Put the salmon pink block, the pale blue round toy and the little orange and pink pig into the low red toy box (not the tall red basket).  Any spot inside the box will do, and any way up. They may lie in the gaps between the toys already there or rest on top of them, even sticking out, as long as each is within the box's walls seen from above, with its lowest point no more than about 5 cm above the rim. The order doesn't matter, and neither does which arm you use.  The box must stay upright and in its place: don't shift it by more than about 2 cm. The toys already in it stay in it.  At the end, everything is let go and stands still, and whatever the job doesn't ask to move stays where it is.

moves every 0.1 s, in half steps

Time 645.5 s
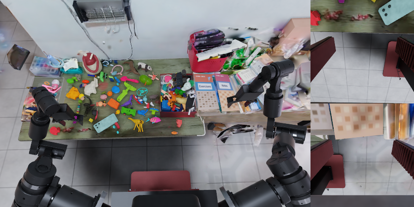C566 R617763363501600502600499504087e645731317 L390763336497600498600503505087e366733299

L522502514500502500500
L542504522500506500500
L573510543502512499492e510478532
L592516556503516498492e513472540
L598522562504520499489
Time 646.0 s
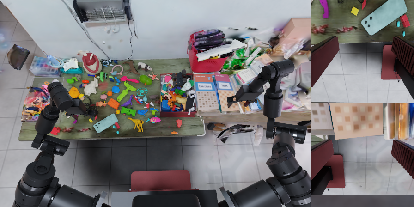C566 R617763363501600502600499504087e645731317 L406765347499600501600501497078e370730305

L600526562507520500495
L602530561506522498493
L602532561506524498494
L603536563508526497492
L603538558508526497500
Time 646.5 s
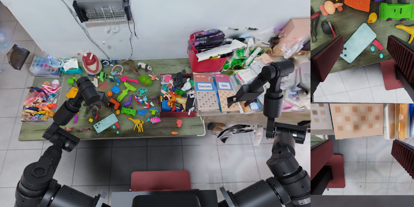C566 R617763363501600502600499504087e645731317 L432772366502600510597500476067e383728314

L603542558507524500493
L601542559507524500494
L601544559508524497492
L601546559508524497495
L600548558506522498492
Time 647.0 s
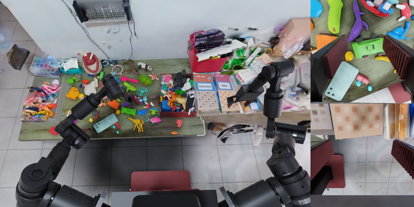C566 R617763363501600502600499504087e645731317 L459783384507598517589501455055e397725319

L600550558506520498495
L593552551504518499495
L586552548503514501500
L561544533502510499500
L541538518500506500500
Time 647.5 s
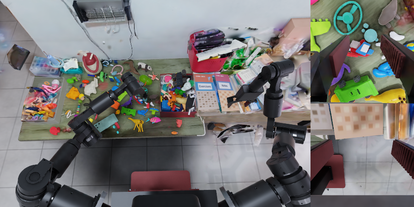C566 R617763363501600502600499504087e645731317 L480795397511597521583503444049e413721323

L517522503
L505508494
L503504493
L500504493
L502504492
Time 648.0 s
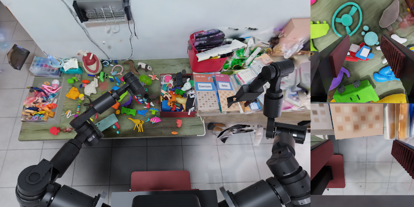C566 R617763363501600502600499504087e645731317 L480796398511597521583503444049e415720323

L500504493
L499504491
L500504490
L500506493
L500504493
L500504493
L500504493
L499506491
L499504491
L500504493
L500504493
L500506493
L500506490
L500504490
L500504493
L500504493
L500504493
L500504493
L500504493
L499506491
L508524497
L518542505497498499500
L515548504
L509550503
L506542501
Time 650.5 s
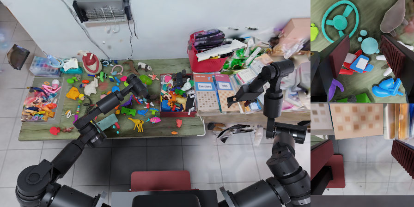C566 R617763363501600502600499504087e645731317 L483806400511597520583502444049e420720322

L504532499
L503518498498500501460
L499508496498500501460
L499502496498500501463
L499502496498500501466
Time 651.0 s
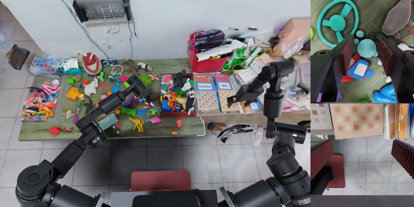C566 R617763363501600502600499504087e645731317 L483809401510597520583503445034e422720322

L499502496498500501466
L501504494499500498466
L501504494
L498504494
L499502496
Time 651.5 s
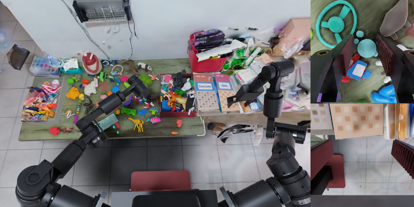C566 R617763363501600502600499504087e645731317 L484809401511597520583502444034e422720322

L501502494
L501502494
L499504496
L499504496
L500502493
L501502494
L499504496
L499502496
L499502496
L501502494
L501504494
L499504496
L499502496
L501502494
L501502494
L499504496
L499504496
hold
L499502496
hold
L497474492
L495446486
L509414489501494497490
L526392492502488492490
L562396492503484486490
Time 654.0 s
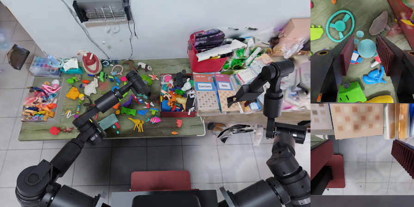C566 R617763363501600502600499504087e645731317 L487790399514597522587499450034e420718323

L590408487503480483490
L617432483503478483490
L633454482503478483490
L623496489504484488490
L606530496503488491490
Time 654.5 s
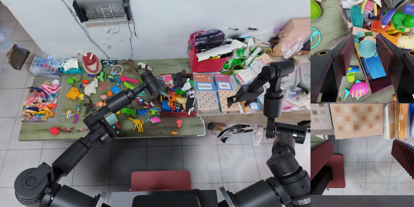C566 R617763363501600502600499504087e645731317 L517778397523593528594487468034e433713323

L561550497501494494490e534492489
L521562495e505504494
L498554501
L498540497
L499522496500500500514
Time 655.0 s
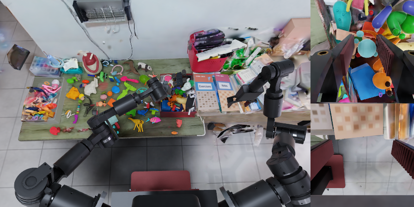C566 R617763363501600502600499504087e645731317 L523788398525592530594485470034e437713321

L497512495498500501514
L497508495498500501513e495492506
L498506494498500501506e493492507
L495506496
L498504497
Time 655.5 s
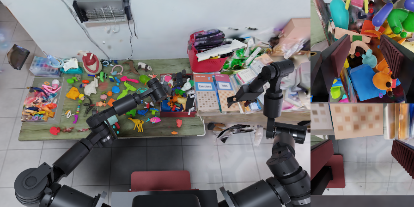C566 R617763363501600502600499504087e645731317 L523789398525592530594485470047e437712321

L498504497
L498504497
L499504496
L499504496
L498504497
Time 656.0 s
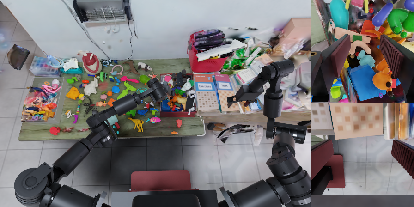C566 R617763363501600502600499504087e644731317 L523789398525592530594485470047e436712322

R476502497 L491478487
R452504494502502499500 L484448480
R419514487503504501491 L464434472498500501500
R395522484506504501491e453512503 L441430470495500503500
R382530483506504501488e454512500 L403454467490500510500e434494523
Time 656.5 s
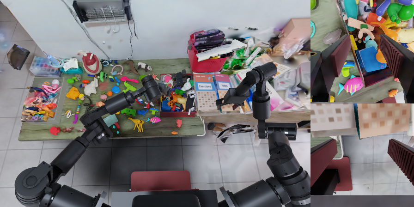C566 R600766361501600505600499498076e635734317 L513776390522594527594486470047e427713325

R379534483506502501495 L374474465485498513500e424498520
R382540483507504500493 L363486465483498514500
R381544482507506500494 L361490466483498514500
R384546482507508500491 L363492465483498514500
R386550481507508500500e443514483 L363492465482498512500
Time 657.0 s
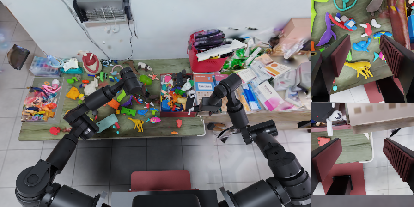C566 R570777357502599512599499490065e618739313 L478773381510599512596494473047e409713328

R386554481507506500492e445510484 L365492466483498511500
R388556482507504500495 L367490467485498513500
R395558484506504501494 L397494473488498511500
R402560484503504501500 L426496480490498507500
R432550488 L463498489495500503500
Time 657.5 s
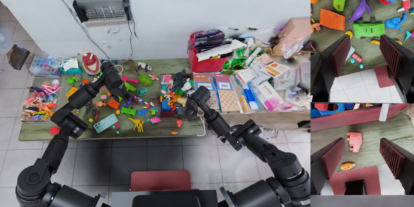C566 R543792354502599516599501485056e604742308 L452771375501600502597499475047e396713327

R458538492 L488500496
R482520498
R494506499
hold
hold
R501524509498502501500
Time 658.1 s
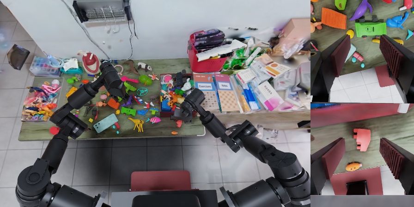C566 R540796354502599516599501484056e601742306 L452771375501600502597500475047e395713327

R502550518496502501500
R503558515
R504558509
R503546505
R502534503
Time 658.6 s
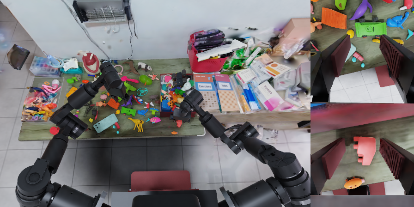C566 R540808357501599515599501483056e602744304 L451771375501600502597500475047e395713327

R501518502498500501460
R502506499497500499460
R500502500499500498460
R498500501500500500464
R500500500500500500464
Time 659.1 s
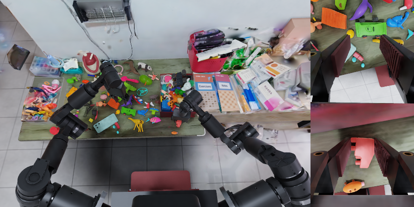C566 R540810358502599514599500483037e602744304 L451771375501600502597500475047e395713327

R500500500500500500464
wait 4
R499474496
R500450493
R497418499498500501490
R496394505495500503490
R495378525492500503490
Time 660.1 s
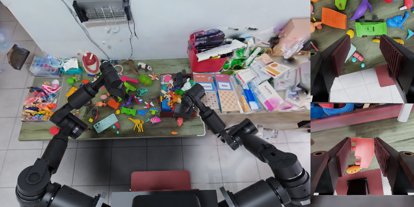C566 R540793356502599510599500483037e599739310 L451771375501600502597500475047e395713327

R497378538489500502490
R493410572489502502490
R491442600489502502490
R492496598492502503490
R495546581494502502490
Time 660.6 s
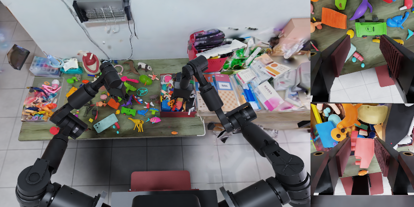C566 R538779377499600502599502484037e591722325 L451771375501600502597500475047e395713327

R499560542
R499554513
R501542502
R502532499
R501518497497500499514
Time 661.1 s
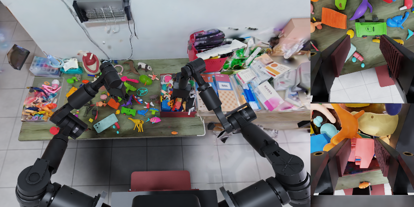C566 R538790380499600501599501483037e591723324 L451771375501600502597500475047e395713327

R502508499499500498513
R500502500500500500512
R500502500500500500506
hold
hold
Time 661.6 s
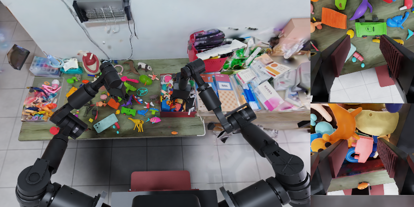C566 R538791380499600500599500483047e591723324 L451771375501600502597500475047e395713327

hold
hold
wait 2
R500472500
R500446500
R494418485500526500500
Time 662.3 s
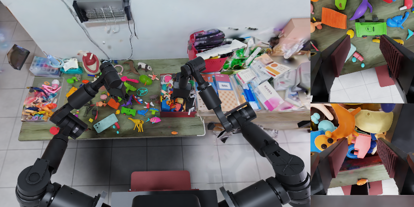C566 R539785379500600499598499479047e590722324 L451771375501600502597500475047e395713327

R491398470501554502500
R486432440501562502494
R481478416500566500494
R480516407500568500492
R480536414501568502500
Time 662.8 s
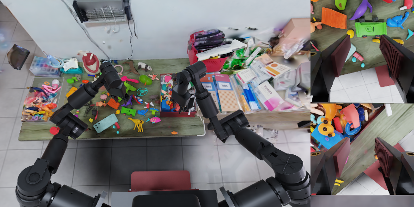C566 R534775362500600501567501425040e583728315 L451771375501600502597500475047e395713327

R483552418498568501495
R484556419498568501500
R484566419500566500495
R484576419498562501500e510548426
R488566440497542499500e527534458
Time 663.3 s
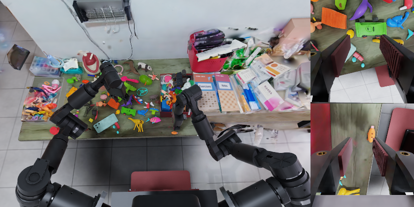C566 R531791342499600500510500400033e579741296 L451771375501600502597500475047e395713327

R497552463499520498500
R499528484500510500500
R498508494e510504500
Re508500509
hold
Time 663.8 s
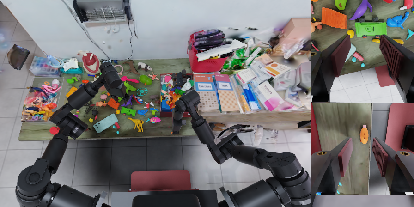C566 R531796339500600500503500400033e583744293 L451771375501600502597500475047e395713327

hold
hold
R505524497
R510548493
R510558493e542516501
R507556495e544510511
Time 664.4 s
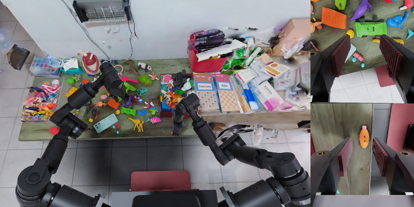C566 R531804339499600501502501400033e587746292 L451771375501600502597500475047e395713327

R506544498
R503532498
R502518499500498500466
R502506499500498500466e510498510
R500500500500500500479e508496512
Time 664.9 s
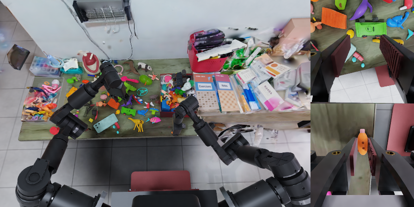C566 R532810339499600501503501400016e591747292 L451771375501600502597500475047e395713327

R501500502499500498485
R501500502499500498485
R500500500500500500485
hold
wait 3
R501472502
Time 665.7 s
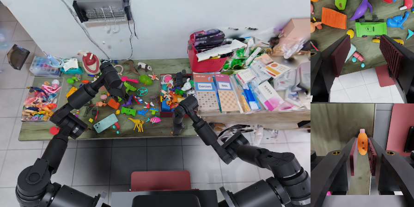C566 R532810338500600500504500400016e591746295 L451771375501600502597500475047e395713327

R500446500
R493424532503484501490
R486408565506468501490e492448588
R482410597507454500490e496430604
R480420616507442500490
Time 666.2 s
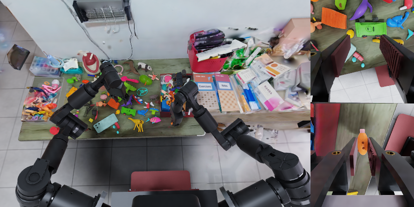C566 R530792349500600502526502403016e589738308 L451771375501600502597500475047e395713327

R478432624508438502490
R476438628510436500490
R477452629510440500490
R475462631507442500490
R477492622507452500490
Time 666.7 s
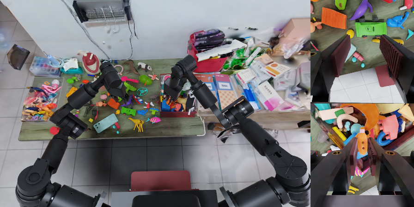C566 R523779381496600508577508436015e586715327 L451771375501600502597500475047e395713327

R478518609506462501490
R488544561503480501490
R496556519500496500490
R498548501
R501534497
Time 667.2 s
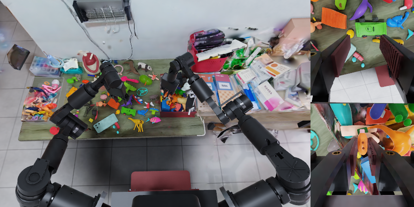C566 R519788396493599510586511451015e582707330 L451771375501600502597500475047e395713327

R501518497500500500515
R499508498500500500515
R500502500500500500514
R500500500500498500505
hold
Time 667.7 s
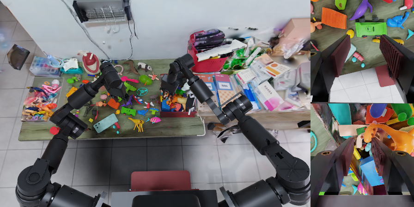C566 R519790395493599510587511452028e582708329 L451771375501600502597500475047e395713327

hold
hold
R501478497
R504454495
R512432485
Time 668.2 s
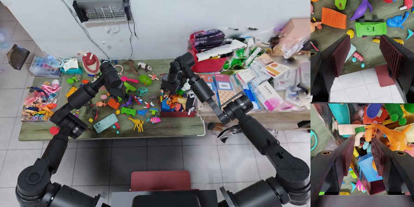C566 R520787395494599510587510452028e583708330 L451771375501600502597500475047e395713327

R522424475
R543432454
R560444432
R567454425
R570464426
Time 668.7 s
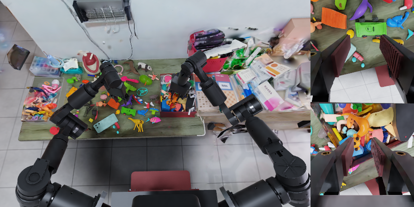C566 R533769379493599510587511452028e596716330 L451771375501600502597500475047e395713327

R554476444
R536482461
R518490480
R507498495
hold
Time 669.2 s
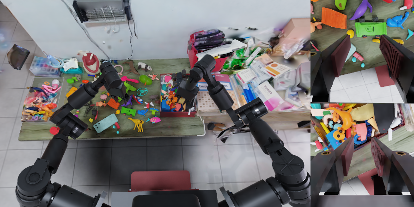C566 R540765372494599511588511453028e603720329 L451771375501600502597500475047e395713327

Re492504496
Re491504497
hold
hold
hold
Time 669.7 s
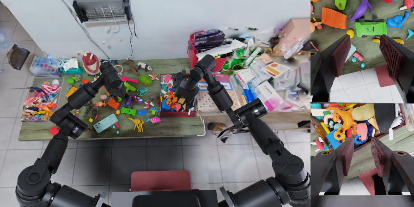C566 R540766372493599510587511452028e602720329 L451771375501600502597500475047e395713327

hold
hold
hold
hold
hold
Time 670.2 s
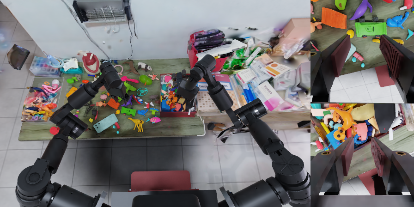C566 R540766372493599510587511452028e602720329 L451771375501600502597500475047e395713327

hold
hold
hold
hold
hold
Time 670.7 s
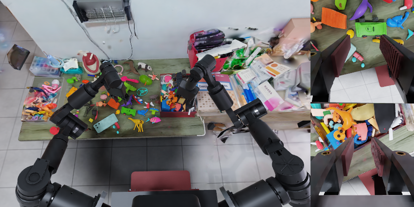C566 R540766372493599510587511452028e602720329 L451771375501600502597500475047e395713327

done
